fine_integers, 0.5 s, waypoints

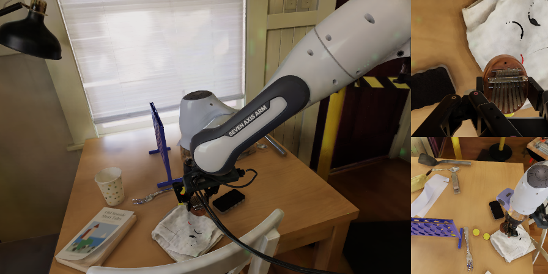R 724 47 72, 8 1 -100, 67 74 6, 53. Camera 418 521 595, 43 -77 -47, -89 -45 -7
72362,4691,7226,11084,28597,547,5305

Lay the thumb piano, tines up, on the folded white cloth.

76362,10239,6688,6925,29969,253,1283
